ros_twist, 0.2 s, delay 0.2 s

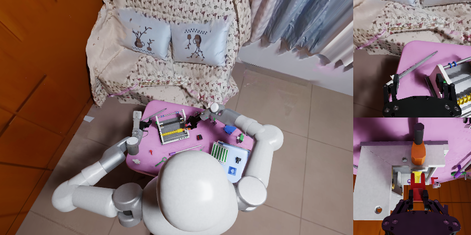R 445 -54 117, -13 70 -70, -98 -18 0, 17. L 468 230 219, 81 -11 -58, -14 -99 -1, 68. Camera 46 33 1262, 37 -1 -93, -7 -100 -2

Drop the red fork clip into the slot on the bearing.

right_twist: {linear: {x: -0.005, y: 0.004, z: -0.012}, angular: {x: -0.20, y: -0.05, z: 0.02}}
right_gripper: {position: 0.000}
left_twist: {linear: {x: 0.000, y: 0.000, z: 0.000}, angular: {x: 0.00, y: 0.00, z: 0.00}}
left_gripper: {position: 0.069}
